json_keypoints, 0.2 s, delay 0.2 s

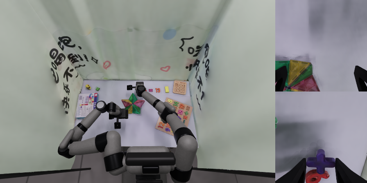R 590 34 40, 31 4 -95, 95 0 31, 37. L 303 187 142, -2 0 -100, -2 100 0, 89. Camera -17 39 1188, 45 1 -89, -1 -100 -2
{"right": {"points": [552.4, 28.7, 153.9, 562.9, 33.8, 31.1, 617.3, 33.7, 49.1]}, "left": {"points": [305.7, 186.6, 262.5, 301.7, 241.5, 142.7, 304.2, 132.3, 142.3]}}

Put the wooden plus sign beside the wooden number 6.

{"right": {"points": [553.0, 28.9, 141.4, 567.8, 33.5, 19.8, 615.6, 33.2, 36.1]}, "left": {"points": [305.7, 186.6, 262.5, 301.7, 241.4, 142.7, 304.2, 132.4, 142.3]}}
